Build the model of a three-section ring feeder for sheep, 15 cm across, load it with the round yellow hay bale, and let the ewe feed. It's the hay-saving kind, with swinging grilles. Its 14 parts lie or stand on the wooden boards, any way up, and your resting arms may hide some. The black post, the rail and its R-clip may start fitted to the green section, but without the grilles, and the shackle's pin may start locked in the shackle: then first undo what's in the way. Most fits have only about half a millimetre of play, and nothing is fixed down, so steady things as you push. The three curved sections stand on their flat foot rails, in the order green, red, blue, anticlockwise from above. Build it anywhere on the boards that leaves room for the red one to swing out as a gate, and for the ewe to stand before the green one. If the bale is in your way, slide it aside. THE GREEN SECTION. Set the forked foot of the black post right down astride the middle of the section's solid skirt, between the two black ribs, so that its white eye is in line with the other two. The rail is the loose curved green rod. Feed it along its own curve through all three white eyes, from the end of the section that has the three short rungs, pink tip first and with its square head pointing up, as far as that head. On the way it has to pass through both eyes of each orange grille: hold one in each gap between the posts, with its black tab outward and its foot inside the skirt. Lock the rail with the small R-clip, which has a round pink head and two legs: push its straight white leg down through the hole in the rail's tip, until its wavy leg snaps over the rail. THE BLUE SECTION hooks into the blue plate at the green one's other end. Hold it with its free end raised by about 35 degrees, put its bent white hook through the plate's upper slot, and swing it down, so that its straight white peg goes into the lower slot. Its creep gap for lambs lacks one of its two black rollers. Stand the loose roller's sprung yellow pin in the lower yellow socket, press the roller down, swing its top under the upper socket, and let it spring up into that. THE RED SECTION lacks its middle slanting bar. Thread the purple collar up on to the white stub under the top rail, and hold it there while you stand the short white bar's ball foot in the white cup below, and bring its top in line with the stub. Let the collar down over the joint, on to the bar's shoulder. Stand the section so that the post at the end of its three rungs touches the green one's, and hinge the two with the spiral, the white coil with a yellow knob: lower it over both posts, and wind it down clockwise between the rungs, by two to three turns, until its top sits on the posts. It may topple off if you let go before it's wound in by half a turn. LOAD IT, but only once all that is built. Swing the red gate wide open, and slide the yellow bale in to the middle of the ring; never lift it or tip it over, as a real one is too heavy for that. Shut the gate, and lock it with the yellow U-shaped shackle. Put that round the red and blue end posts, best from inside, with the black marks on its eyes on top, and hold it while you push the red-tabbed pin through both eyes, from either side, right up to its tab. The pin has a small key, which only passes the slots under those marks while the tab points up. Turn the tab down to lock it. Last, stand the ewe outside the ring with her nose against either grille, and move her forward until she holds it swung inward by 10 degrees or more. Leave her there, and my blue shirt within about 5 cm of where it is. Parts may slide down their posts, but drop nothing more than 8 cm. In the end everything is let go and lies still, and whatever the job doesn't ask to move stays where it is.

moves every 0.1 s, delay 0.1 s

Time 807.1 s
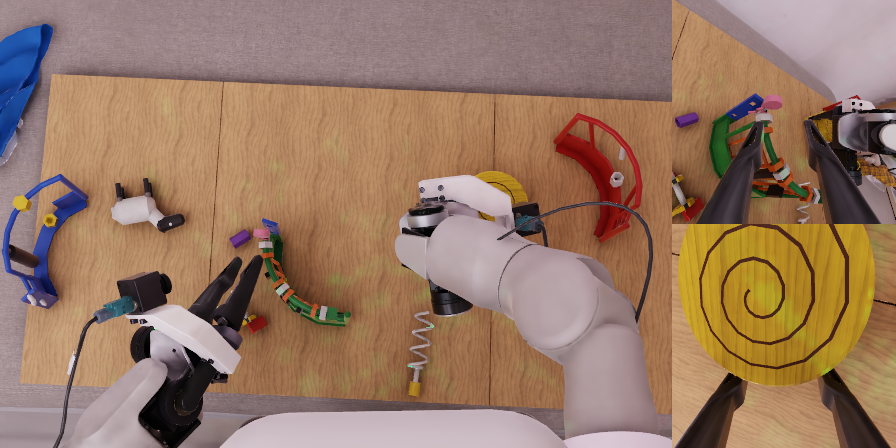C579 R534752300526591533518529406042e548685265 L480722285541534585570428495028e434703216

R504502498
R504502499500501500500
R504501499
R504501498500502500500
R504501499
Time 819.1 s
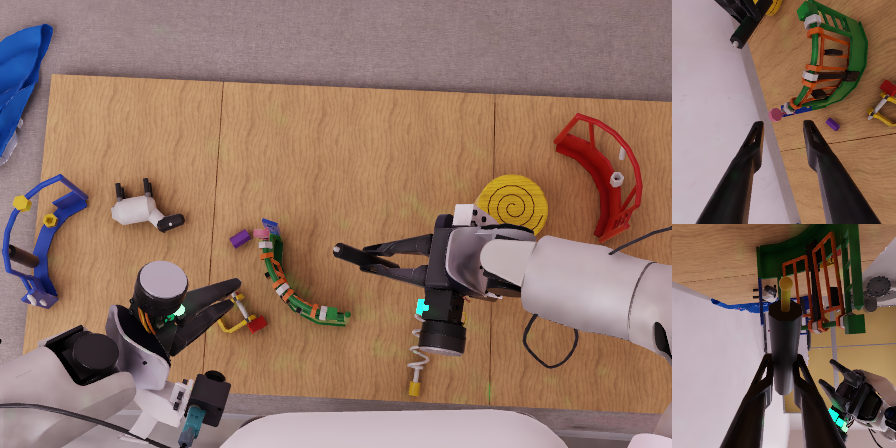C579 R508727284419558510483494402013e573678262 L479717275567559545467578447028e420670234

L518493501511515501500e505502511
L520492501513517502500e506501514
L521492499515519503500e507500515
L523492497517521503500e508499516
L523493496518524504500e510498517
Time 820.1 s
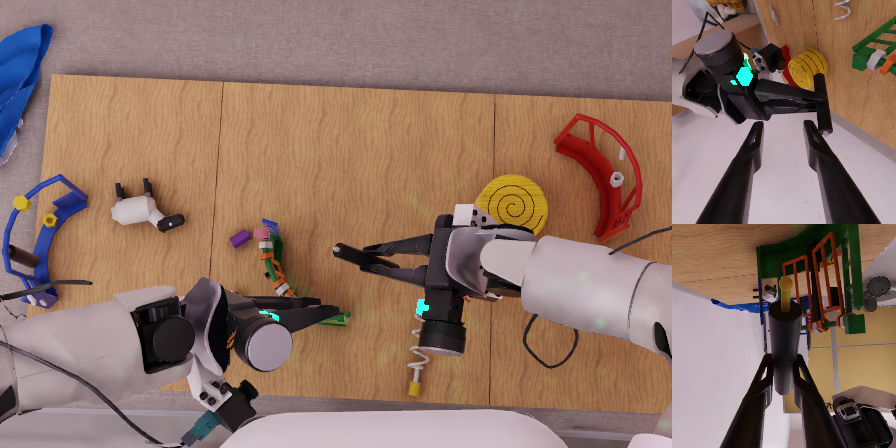C579 R508727284419558510483494402013e573678262 L500710271583553516445576535028e429668249

L514502492525530512500e517489517
L511504493525530513500e518487516
L507506496525529514500e519485515
L504506499525528515500e519484513
L502506502526528516500e520484511
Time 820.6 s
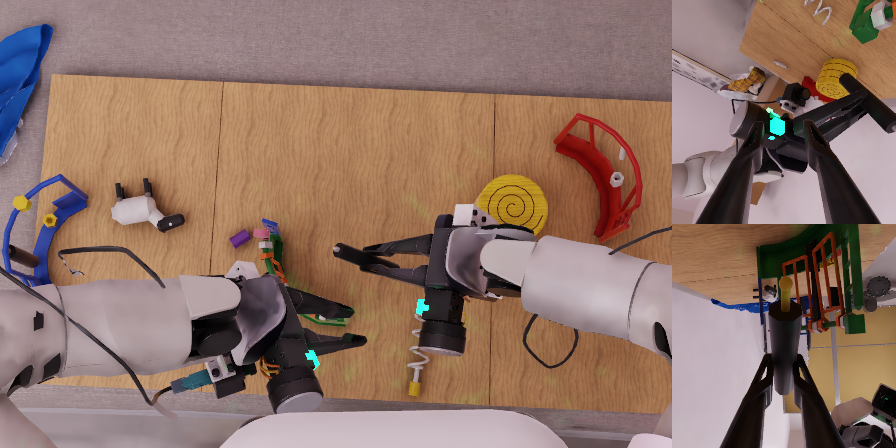C579 R508727284419558510483494402013e573678262 L505712268572569501466535587028e438662257

L500506505526527516500e520484509
L498505509526525516500e520483507
L498503512525524516500e520483506
L498501514524522516500e519484504
L497499515524520515500e518485502
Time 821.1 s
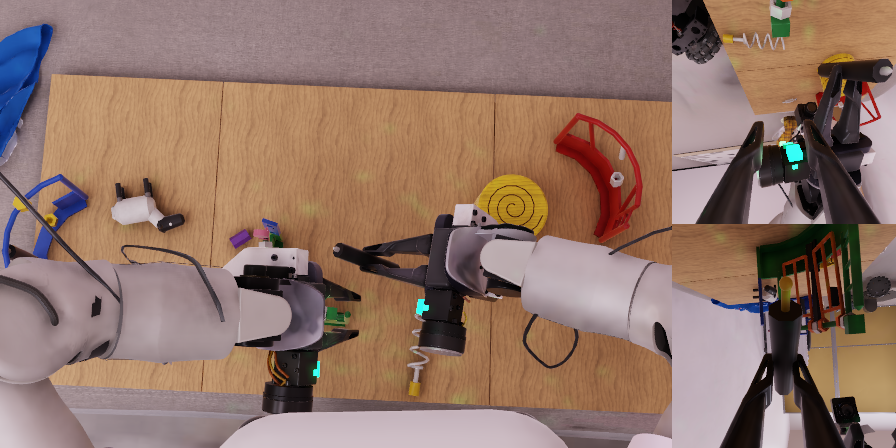C579 R508727284419558510483494402013e573678262 L505715272550586509508485599028e448654261

L497497516523519514500e517486501
L498496516521517514500e516487500
L499495515519515512500e515489500
L500494514516513510500e513490499
L500494512514510509500e511492499
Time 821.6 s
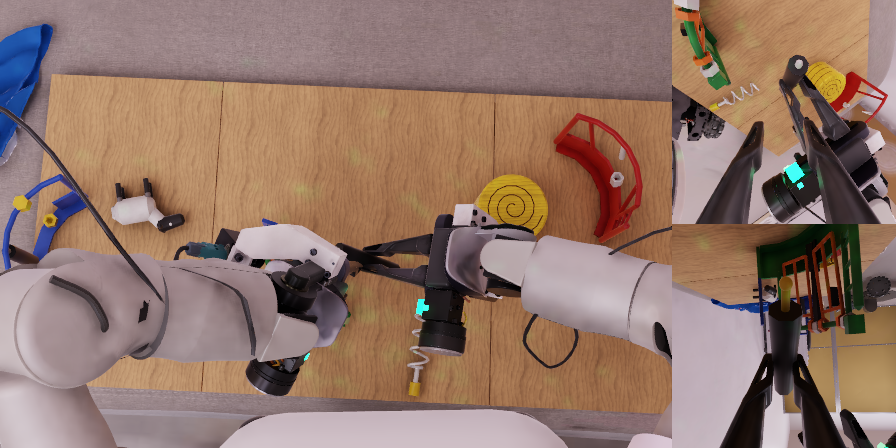C579 R508727284419558510483494402013e573678262 L504713280535589530544457578028e456647262

L500495510511508507500e509494499
L500497506508506505500e507495499
L500498504505504503500e504497499
Le502499500
hold
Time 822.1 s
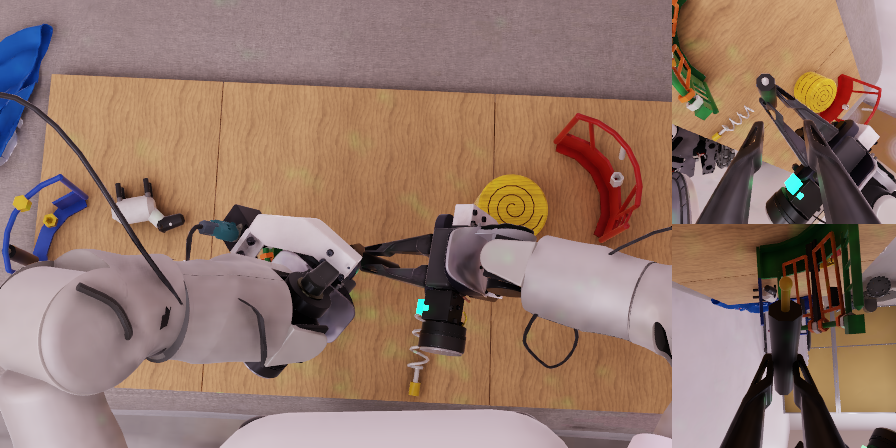C579 R508727284419558510483494402013e573678262 L503711284530587540557450566028e459645261

hold
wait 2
L500508501e503506503
L500523501e506517508
L500527500e506521509
L500515499e504512505
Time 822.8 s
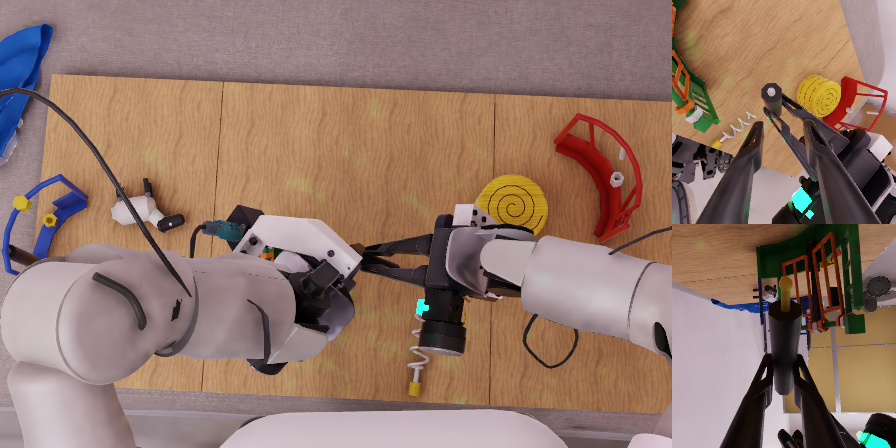C579 R508727284419558510483494402013e573678262 L504716284530587540557450565028e461647263

L500504499
hold
hold
hold
L501503501
L501505502
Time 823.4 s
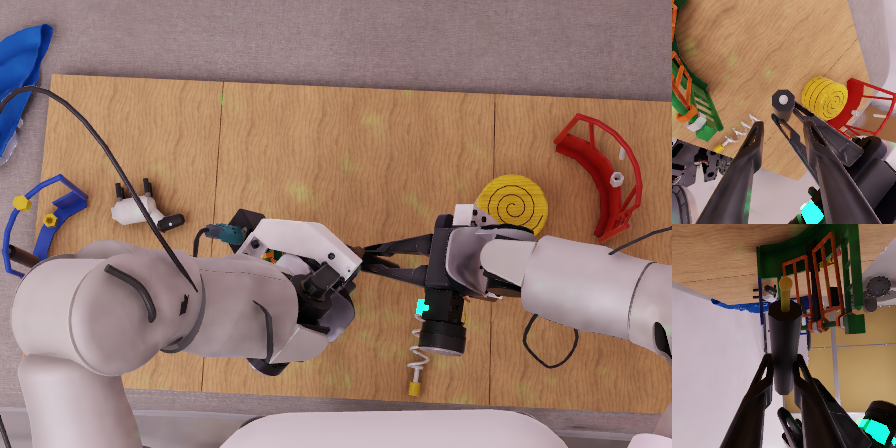C579 R508727284419558510483494402013e573678262 L504719284530587540557450565028e461650264

L501505502
L502504501
L502504501
L502504502
L501503502
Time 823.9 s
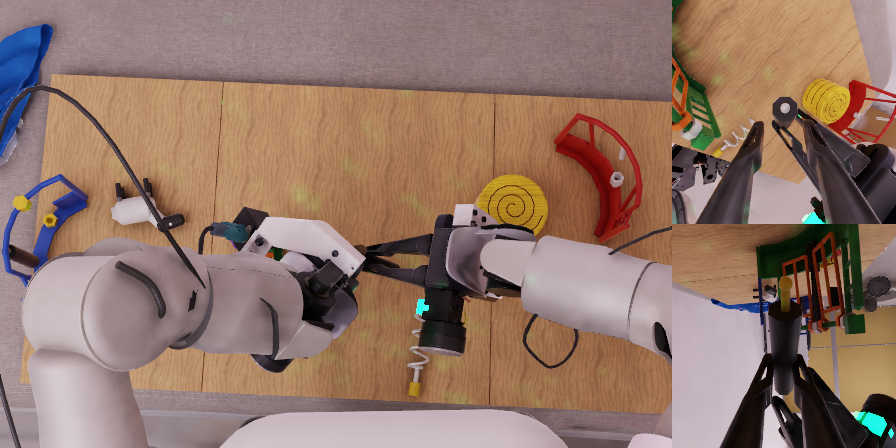C579 R508727284419558510483494402013e573678262 L504721285530587540557450565028e462652265

L501503501e497506501
L501503501e496507501
L501503502
L501502502
L501502501
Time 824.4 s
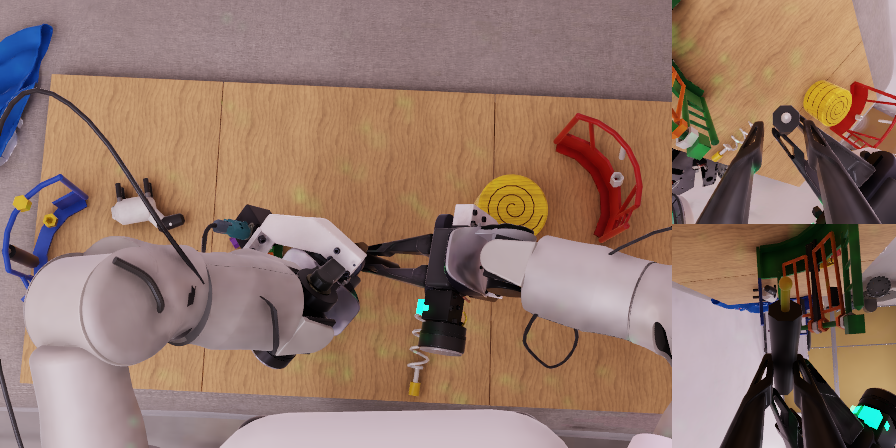C579 R508727284419558510483494402013e573678262 L505722286530587540557450565028e462654265

L502502500
L502503501
L502503501
L501503501500500499500
L501502501
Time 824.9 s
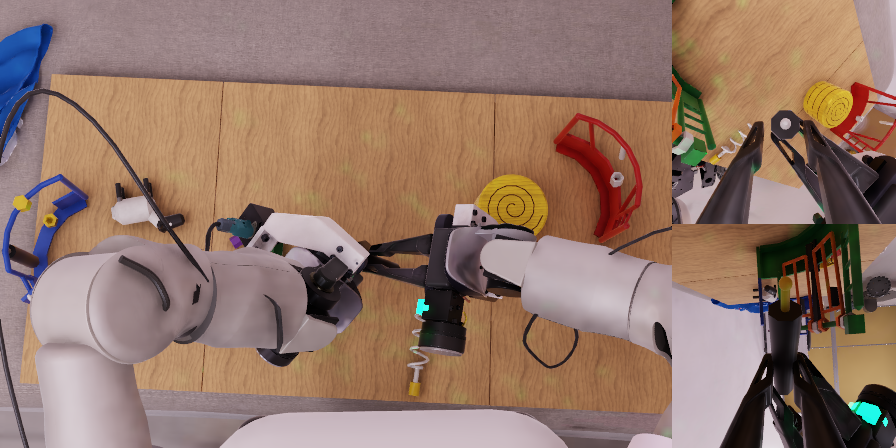C579 R508727284419558510483494402013e573678262 L505724286530587540557450565028e463655265

L501501501500500499472
L501500500500500500472
L500500500500500500485
L500500500500500500487
L501500500500500499487
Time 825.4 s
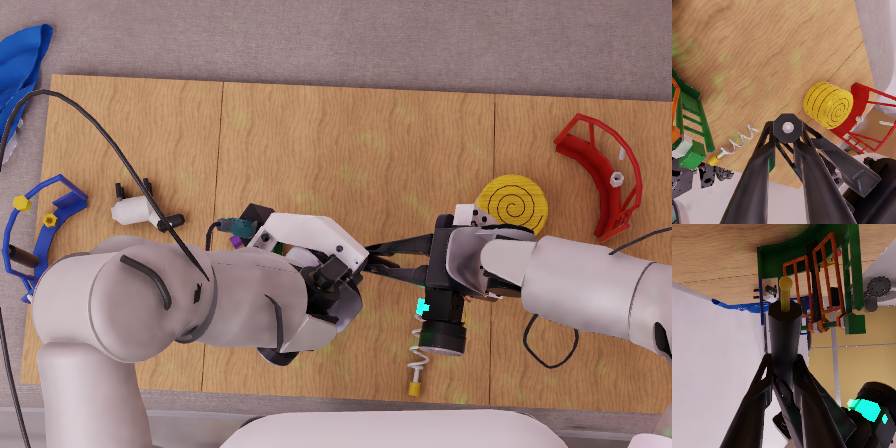C579 R508727284419558510483494402013e573678262 L505724287530587540557450565013e463656266

L501500500500500500487
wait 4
R499499500500500500515
R499499500500500500515
R499500500500500500512
hold
hold
hold
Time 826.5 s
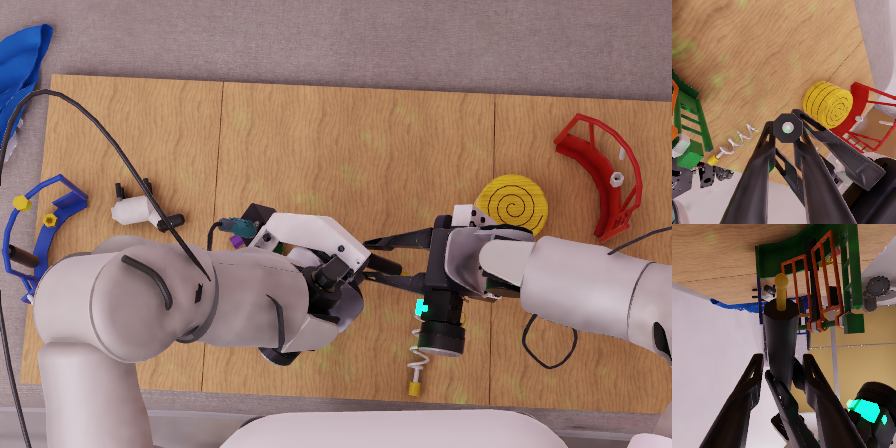C579 R507727284419558510483494402026e573678262 L506724287530587540557450565013e463656266

hold
R506497500
R510493499
R512491498
R512491498
R509494499
R504498499
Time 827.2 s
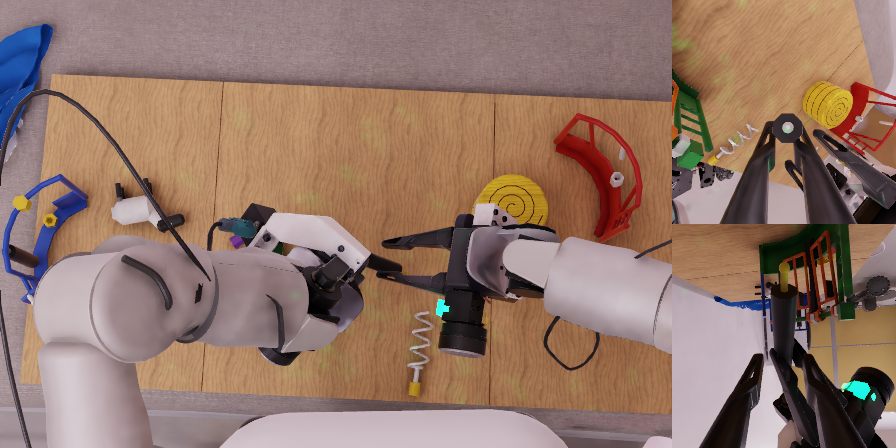C579 R512723284419558510483494402026e577675260 L506724287530587540557450565013e463656266

hold
hold
hold
L493500500498502504490
L487500499497503508490
L485499500497503509490
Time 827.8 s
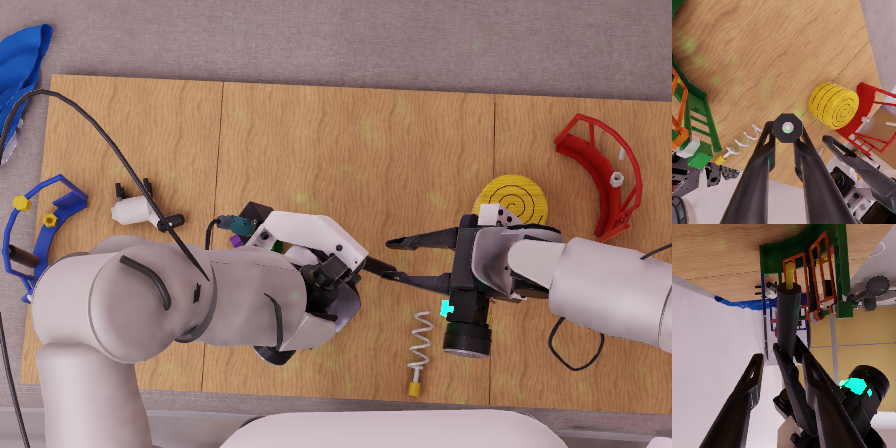C579 R513723283419558510483494402026e578675260 L504724286527589537560454565013e463655265

L486497502499502508490
L487495505501500507490
L487494506501499506490
L487494506501499506490
L487494506502499506490e491499499
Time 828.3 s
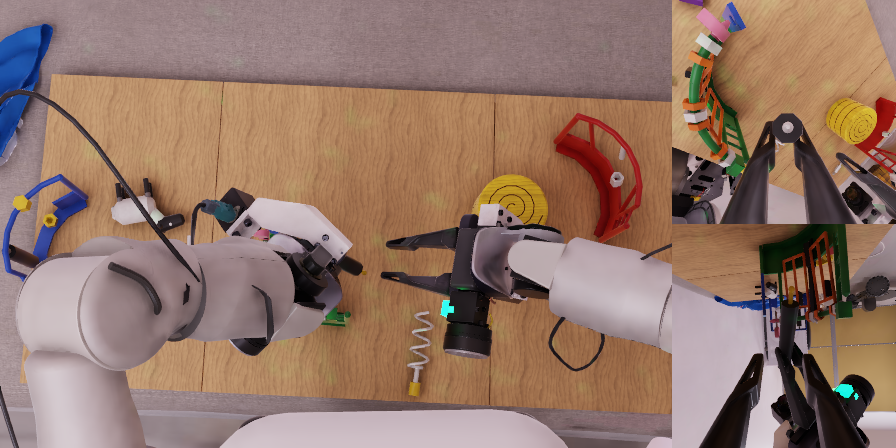C579 R513723283419558510483494402026e578675260 L497723288516592536567463565013e461652264

L492496504502500504490e491502500
L496496505502499502490
L494493508503498502490
L493491511503498502490
L492491511503498502490
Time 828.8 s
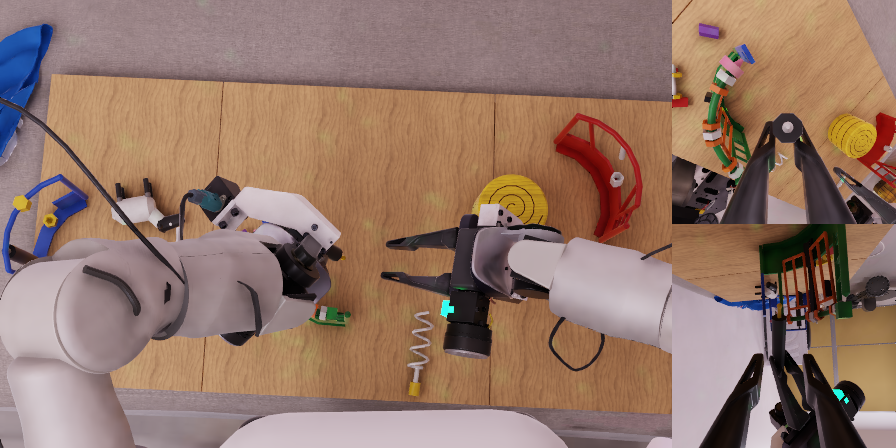C579 R513723283419558510483494402026e578675260 L492720291509591540568465565013e459651264

L492491510504498502490
L492491510504498502490e492500498
L493492509503499502490e492502499
L495493509503498501490
L496492511504498500490
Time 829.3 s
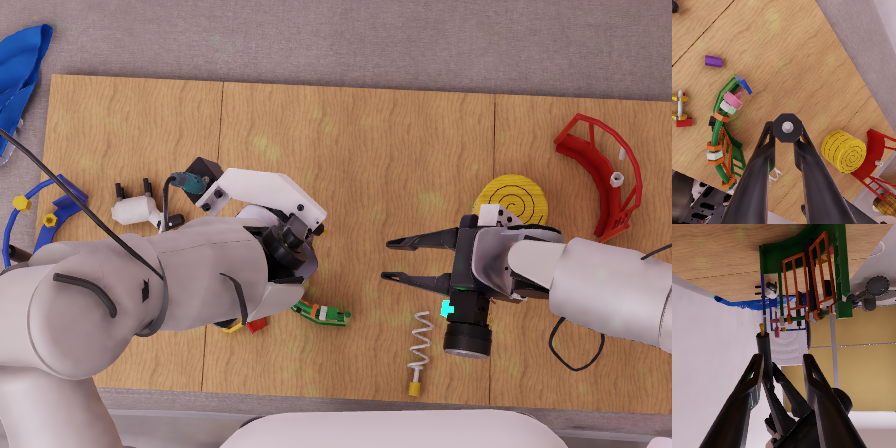C579 R513723283419558510483494402026e578675260 L488716296504589545567464565013e456649263

L495491512504498499490
L495491512504498499490
L495491512504498500490
L494491512504498500490
L495492510504498500490
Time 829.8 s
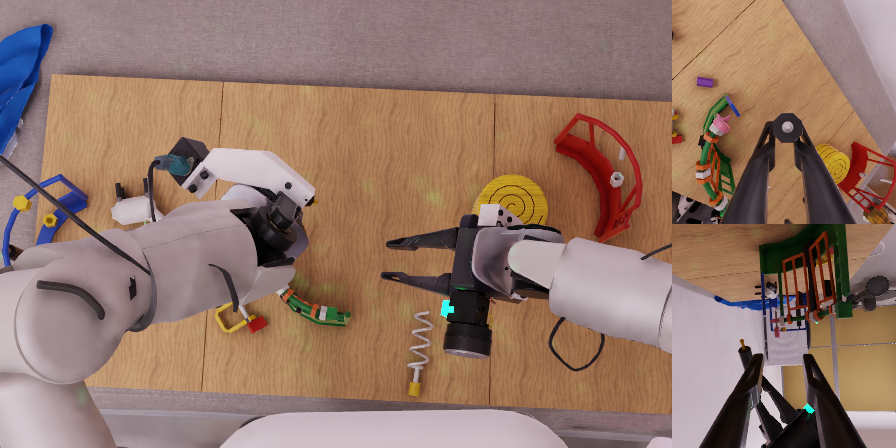C579 R513723283419558510483494402026e578675260 L486712301503586551564459565014e455648262

L502494508501496495490
L509496508499495490490
L510498507498496491490
L511500503497497492490
L515502499495497491490
